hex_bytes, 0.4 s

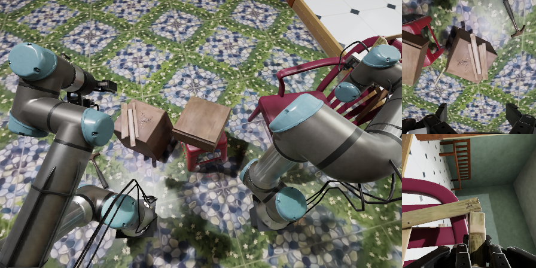R 745 545 661, 76 -3 65, 5 -99 -10, 25. L -350 570 479, -1 87 49, -100 1 -4, 87. Camera 1247, 1 88 47, 100 -1 0

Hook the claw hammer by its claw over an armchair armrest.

80280174180B7FF7FE6A080080080080080080000D
